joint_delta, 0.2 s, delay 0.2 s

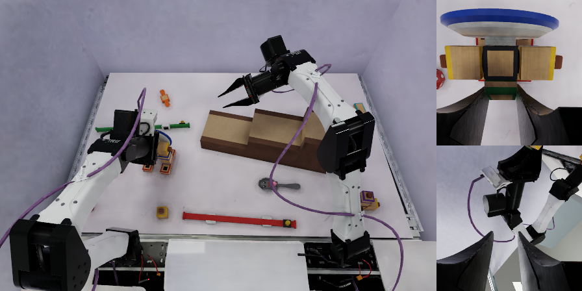R joints 23 130 127 -62 -64 77, 380 28 259, -16 90 -40, -70 -39 -60, 29. L joints -8 69 46 -33 2 1, 282 267 104, 56 -10 -82, -16 -99 1, 31. Camera -110 32 836, 51 2 -86, 1 -100 -2

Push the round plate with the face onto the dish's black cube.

R500500500500500500501 L497496499508481496469
